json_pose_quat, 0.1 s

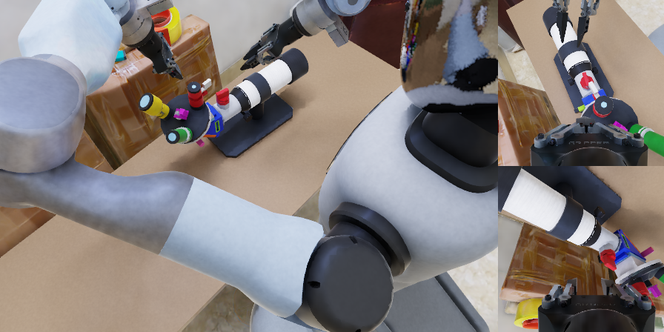R 487 -149 714, 54 44 -71, -56 83 9, 37. L 538 8 745, -4 -37 -93, -86 48 -16, 0. Camera -15 357 1415, 36 -37 -86, -72 -70 0
{"right": {"position": [0.487, -0.149, 0.714], "rotation": [0.347, -0.253, 0.890, 0.149], "gripper": 0.037}, "left": {"position": [0.538, 0.008, 0.745], "rotation": [0.110, 0.487, -0.853, 0.155], "gripper": 0.000}}

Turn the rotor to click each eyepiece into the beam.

{"right": {"rotation": [0.347, -0.253, 0.891, 0.150]}, "left": {"position": [0.540, 0.011, 0.739], "rotation": [0.109, 0.488, -0.852, 0.153]}}
